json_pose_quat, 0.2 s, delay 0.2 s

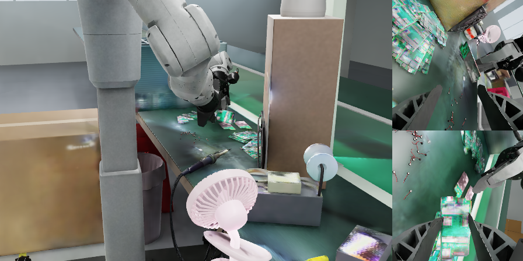R 290 57 91, 47 66 -58, 43 40 81, 38. L 321 148 91, -21 -89 -40, -57 -22 79, 53. Camera -35 -1157 450, 20 93 -31, 98 -21 0
{"right": {"position": [0.290, 0.057, 0.091], "rotation": [0.111, 0.320, 0.830, 0.443], "gripper": 0.038}, "left": {"position": [0.321, 0.148, 0.091], "rotation": [0.543, 0.777, -0.309, 0.080], "gripper": 0.053}}

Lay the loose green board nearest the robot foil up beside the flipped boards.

{"right": {"position": [0.280, 0.060, 0.107], "rotation": [0.140, 0.265, 0.780, 0.549], "gripper": 0.027}, "left": {"position": [0.310, 0.129, 0.109], "rotation": [0.622, 0.760, -0.180, 0.050]}}
